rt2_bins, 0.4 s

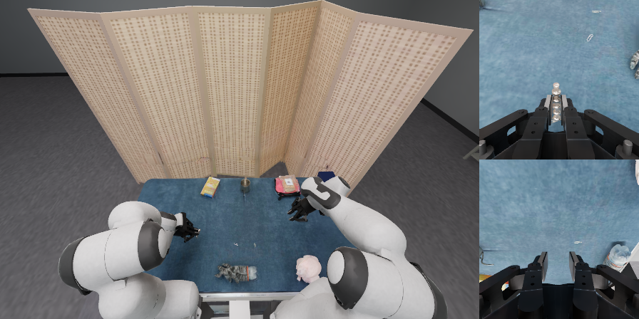R 410 -269 218, -5 51 -86, -100 -10 0, 28. L 340 244 104, 21 -59 -78, -95 -30 -3, 10. Camera -89 -21 1150, 69 4 -72, 6 -100 0

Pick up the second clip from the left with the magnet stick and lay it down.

0 128 128 128 128 128 128 170 155 138 127 182 142 123 254
